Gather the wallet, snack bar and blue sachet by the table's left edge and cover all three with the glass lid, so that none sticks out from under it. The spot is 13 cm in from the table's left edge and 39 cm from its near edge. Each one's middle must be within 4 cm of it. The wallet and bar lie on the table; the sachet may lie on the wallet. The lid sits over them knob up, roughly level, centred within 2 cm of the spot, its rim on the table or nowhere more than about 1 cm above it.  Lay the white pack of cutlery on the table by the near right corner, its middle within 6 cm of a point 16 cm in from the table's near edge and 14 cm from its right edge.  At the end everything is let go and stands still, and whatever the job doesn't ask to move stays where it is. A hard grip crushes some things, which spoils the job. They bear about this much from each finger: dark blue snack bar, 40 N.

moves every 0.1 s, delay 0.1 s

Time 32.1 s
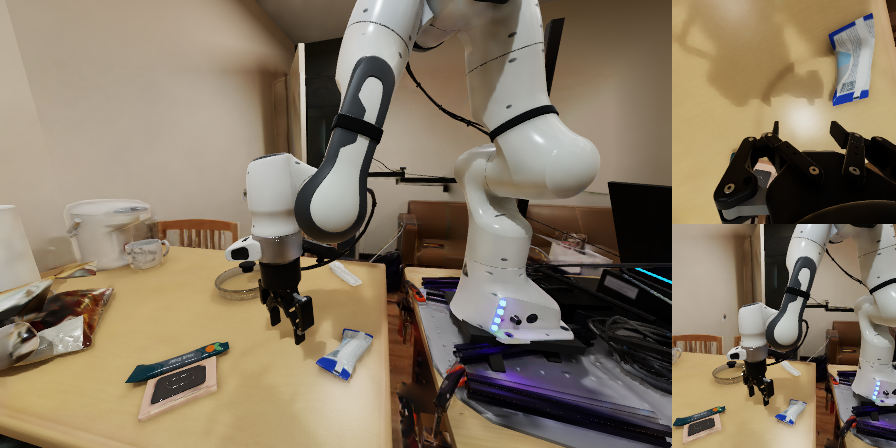C514 R479584348505600501576497435080e546429360

R576496505498484505500
R563499506498486505500
R539501505499490505500
R521503503499493505500
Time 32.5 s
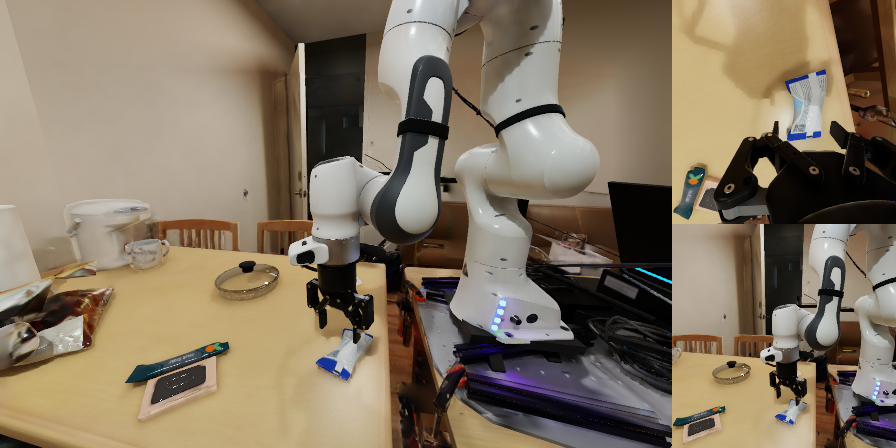C514 R504586349505600501584497446080e557423361

R505501502499495505500
R495499500498497505500
R491498500498497505500
R489497500498498505500
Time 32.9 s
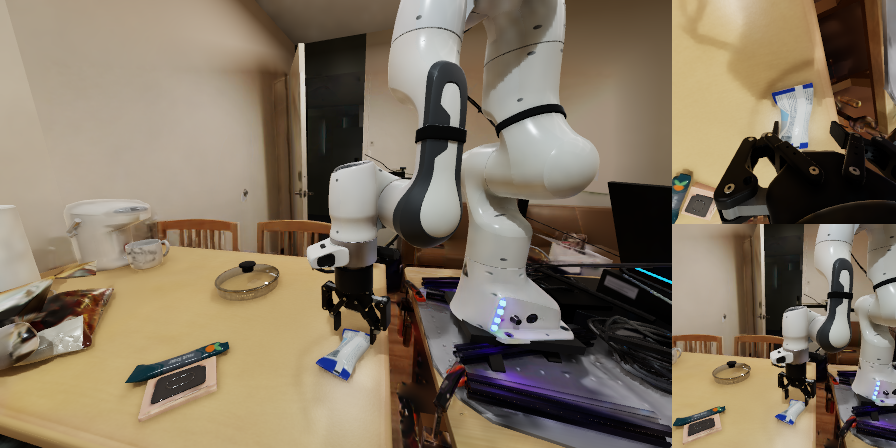C514 R510587350504600501586497449080e558423361

R489497500499498505500
R490497499499498504500
R492498500499498503500
R495499500
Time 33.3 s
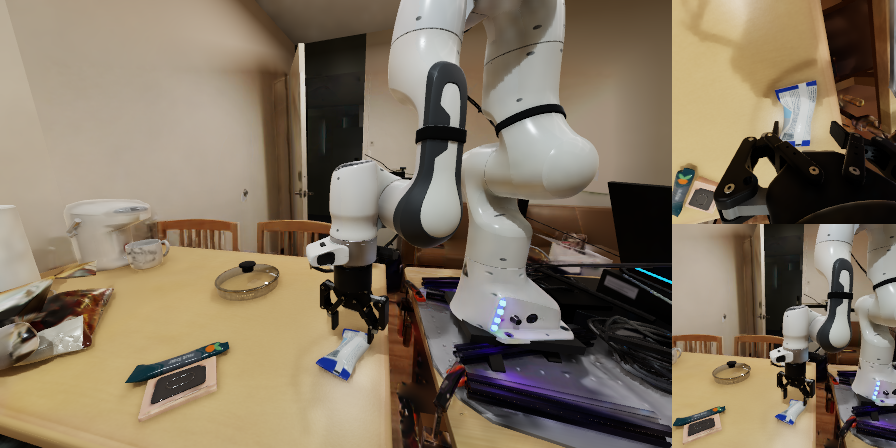C514 R508586350502600501586499449080e558423361

R497499500
hold
hold
hold
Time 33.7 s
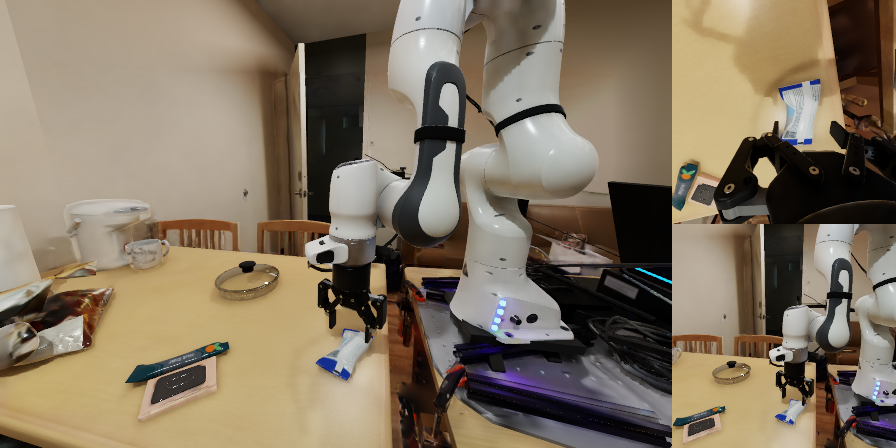C514 R507586350500600500587500451080e558423361

R496506499
R493512498
R493522498
R494531498
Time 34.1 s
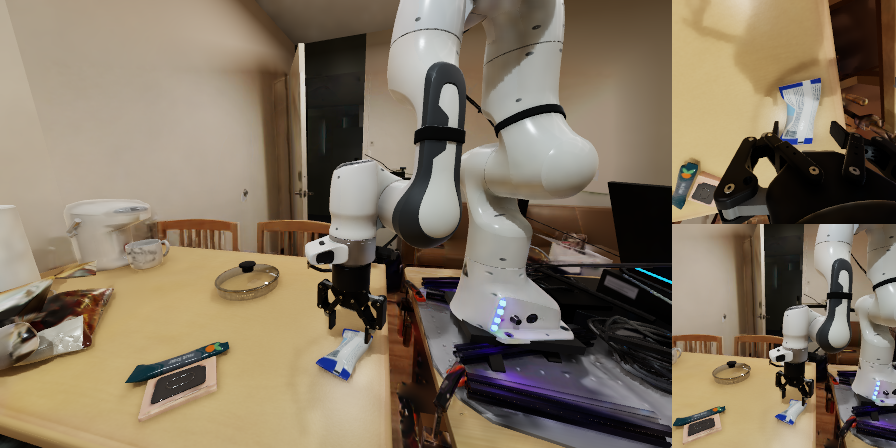C514 R507587349499600500587501451080e557423361

R494533499
R495532498
R498524499
R502516499
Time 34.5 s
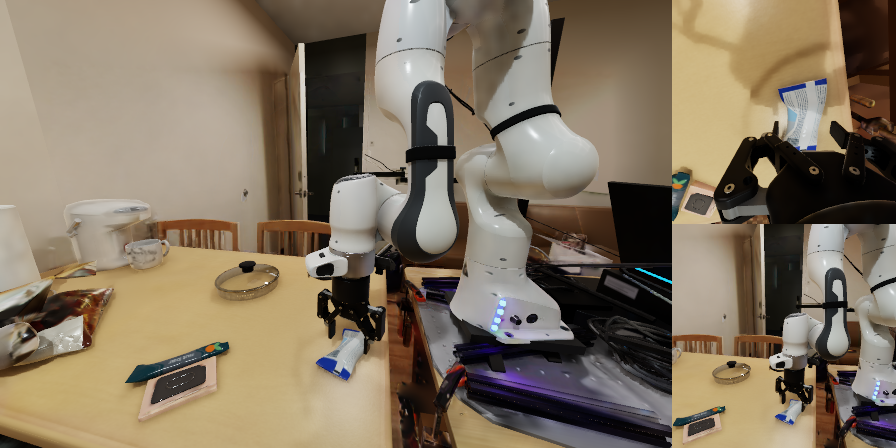C514 R507593349499600499587500450080e549427360

R501510500
R500506500
R499504499
R499504499
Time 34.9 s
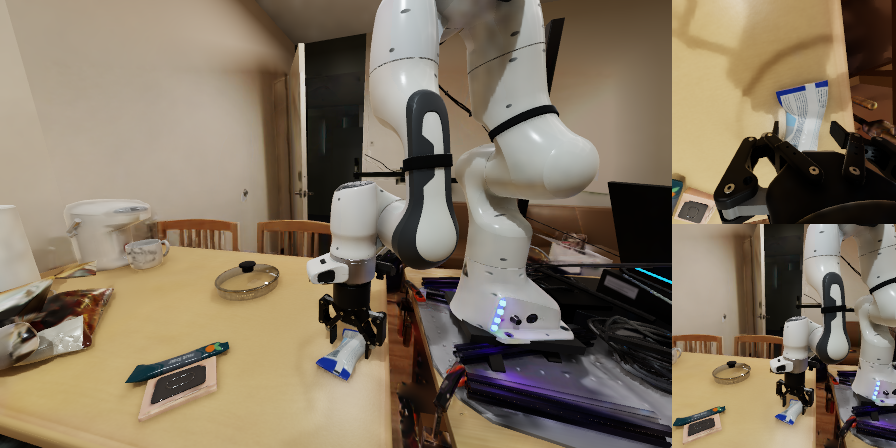C514 R507595349500600499587500450080e546429360

R499504499
R499504499
R499504499
R498503499
R498502499
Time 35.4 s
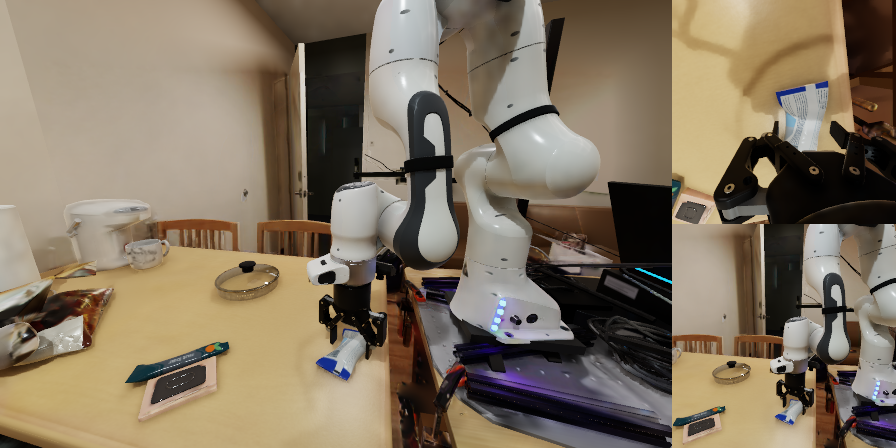C514 R508596350500600500587500451080e545429359

R498501499
hold
hold
hold
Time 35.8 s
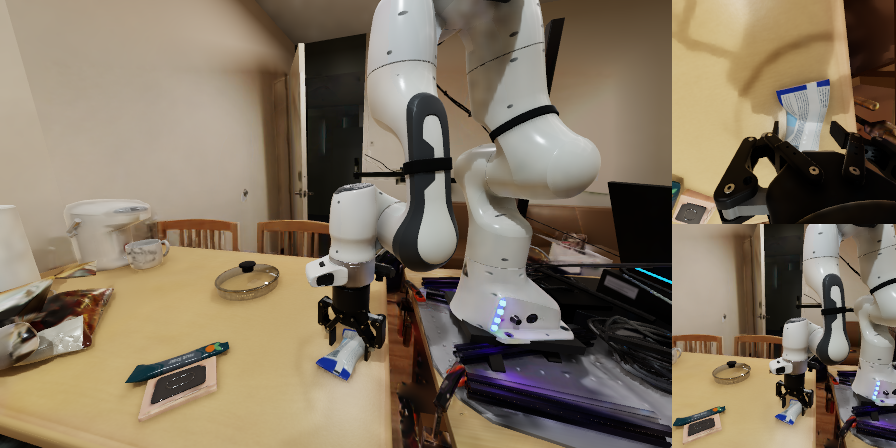C514 R507596349500600500587500451080e545430359

hold
R500499500500500500460
R500499500500500500460
R500499500500500500460
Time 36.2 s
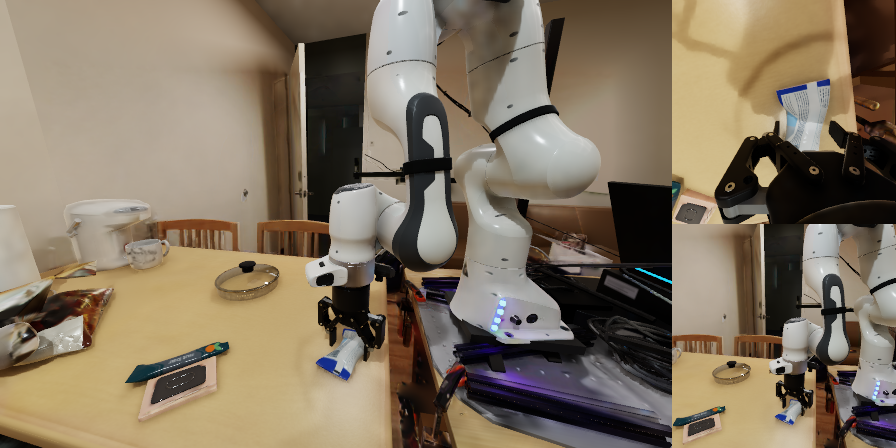C514 R507596349500600500587500451072e544430359

R500499500500500500460
R500499500500500500469
R502500501500500500478
R502493501500500500478
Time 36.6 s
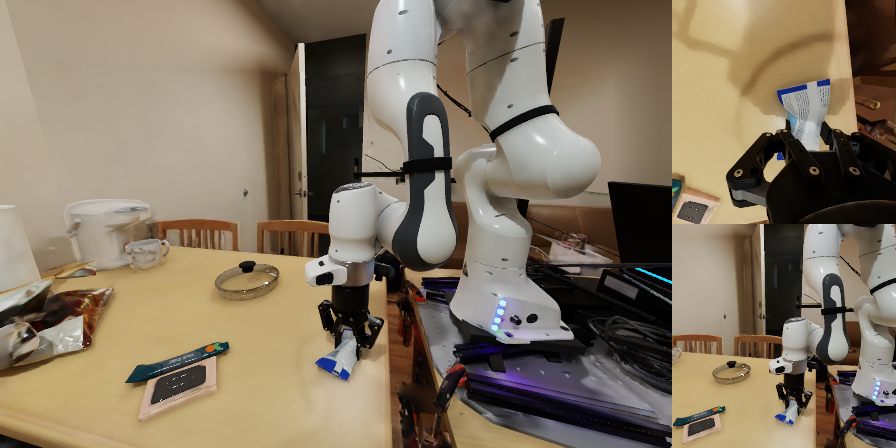C514 R507596349500600500587500451047e545429359

R502487501500500500478
R492472498500502500490
R483457496500504499490
R460454491500509499490
R440455488500513500490
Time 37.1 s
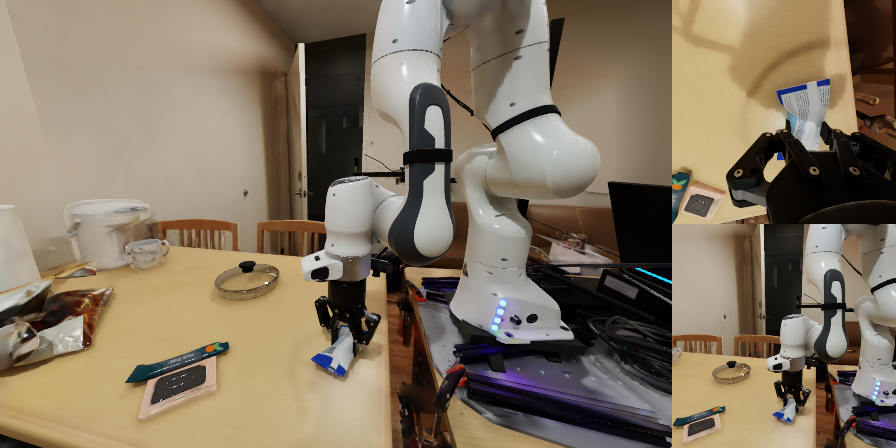C514 R503592348500600500586500449047e549427359

R425467485500516500490
R419480481500517498490
R416493479499517497490
R415502476499517497490
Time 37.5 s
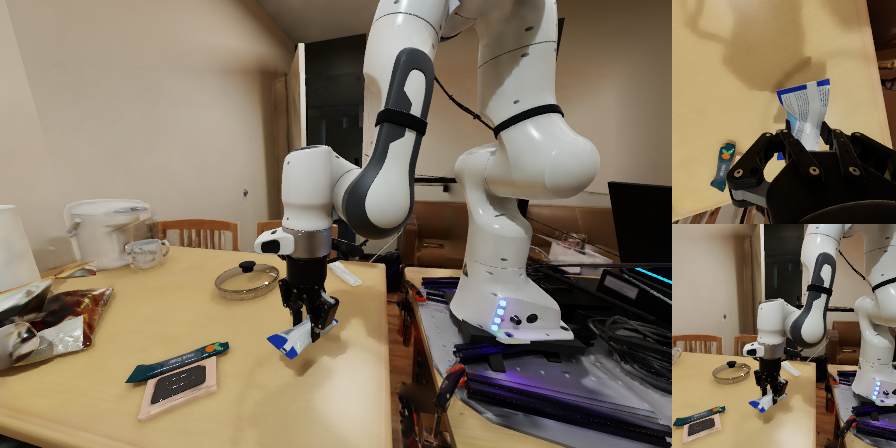C514 R482580344497600501577503437047e552426360

R413509476499518496490
R412512475499518496490
R412514476499518496490
R412516476499518497490
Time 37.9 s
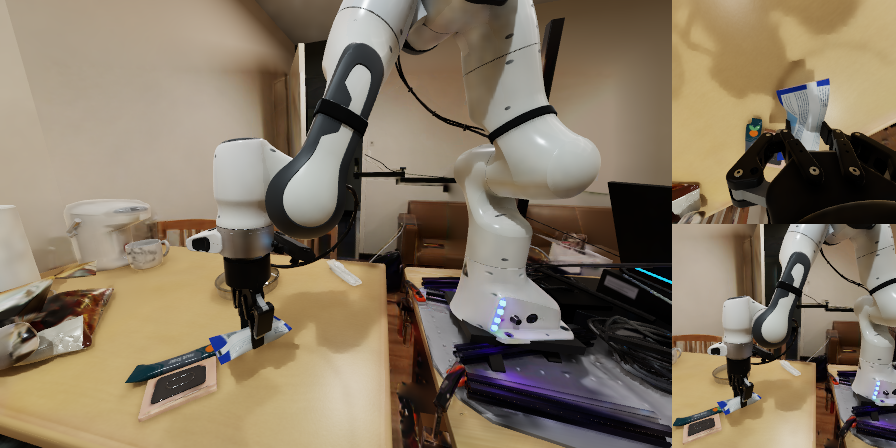C514 R457579339497600501565503424047e540433357

R421521477499516497490
R430525479499514497490
R452531484499510496490
R470534488499506496490
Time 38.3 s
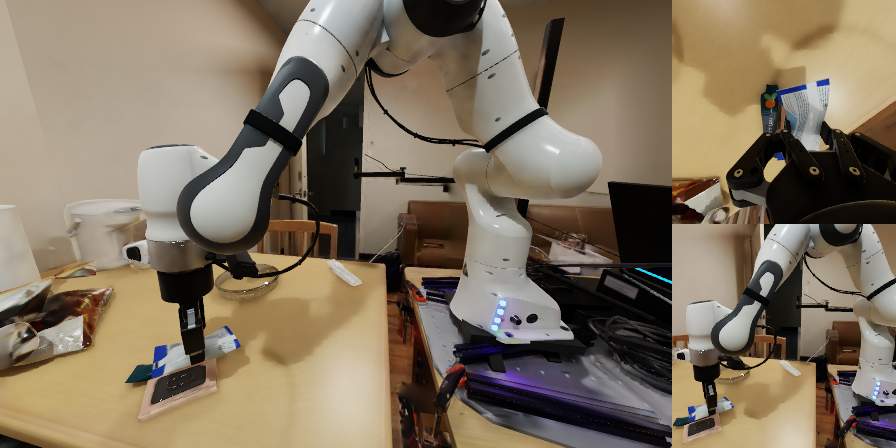C514 R435583333497600501553503415047e527444353

R485531492499504497490
R493525493499502497490
R497514494498502498490
R497506494
